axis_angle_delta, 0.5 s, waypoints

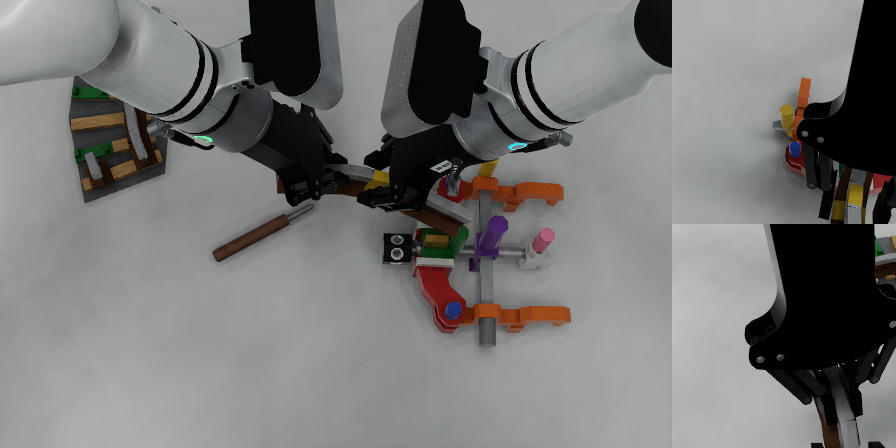R 389 -24 166, 7 50 -86, 98 -18 -2, 31. L 392 14 177, 8 -48 -87, -100 -8 -5, 10. Camera 110 14 790, 35 0 -93, 0 -100 0

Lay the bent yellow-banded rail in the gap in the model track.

right position: 0.0 -1.0 2.0; rotation: -0.70 -0.26 -0.66 0.3; gripper: 3.2
left position: 0.4 0.6 -0.2; rotation: 0.12 0.05 0.99 2.9; gripper: 0.0
